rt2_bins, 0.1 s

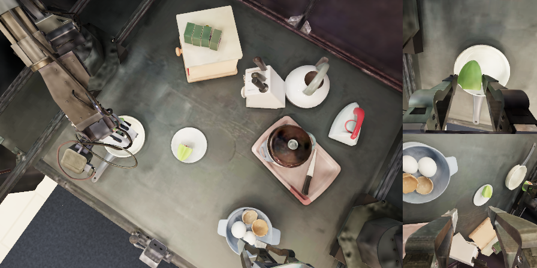R -161 -151 186, 0 57 -82, -27 79 55, 41. L -112 258 83, -1 15 -99, 7 -99 -15, 37. Camera -101 1 726, 14 9 -99, 53 -84 0

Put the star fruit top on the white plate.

0 128 128 128 128 128 128 85 134 107 130 128 128 128 128
